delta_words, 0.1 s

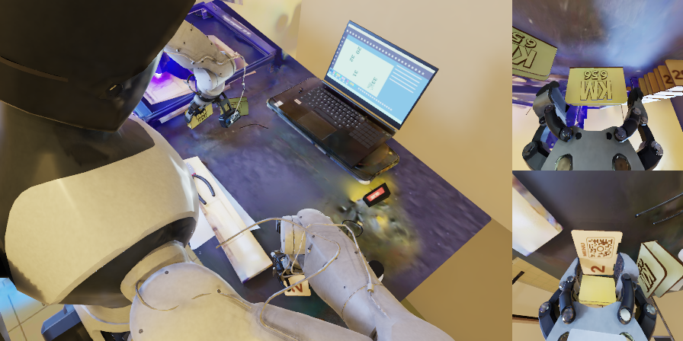R 103 878 296, 0 100 0, 100 0 4, 61. L -190 827 847, -31 91 27, -65 0 -76, 112. Camera 915, 0 81 59, 100 0 0

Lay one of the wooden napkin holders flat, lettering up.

R right 5 down 23 near 4 cw 1 close 15 L right 0 tipaway 0 close 14
